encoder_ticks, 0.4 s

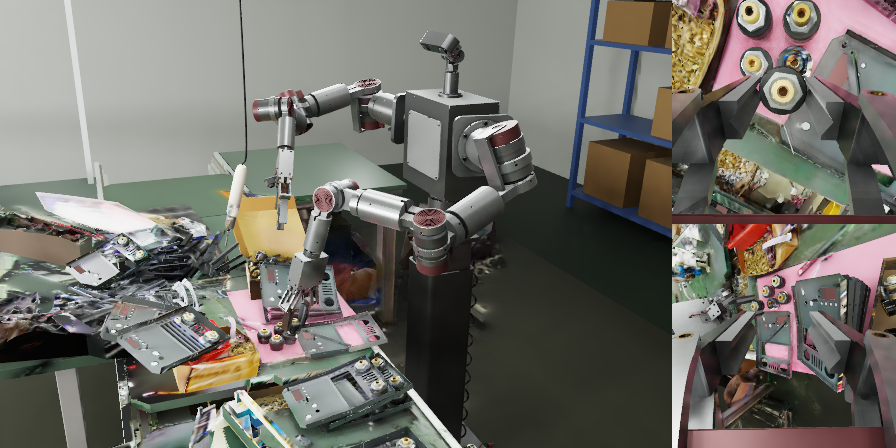R joints -11 86 46 -54 62 78 64, 487 69 254, 23 55 -80, -9 -81 -58, 48. L joints 20 59 -22 -75 -69 78 10, 524 296 68, 19 -16 -97, -91 -41 -11, 37. Camera 938 1738 880, -32 -88 -34, -94 34 0
1922,3028,2568,1428,2759,2930,2774,48,2281,2716,1796,1189,1267,2939,2166,37

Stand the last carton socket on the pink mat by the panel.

1922,3031,2569,1439,2757,2928,2769,48,2279,2715,1787,1231,1238,2934,2193,0
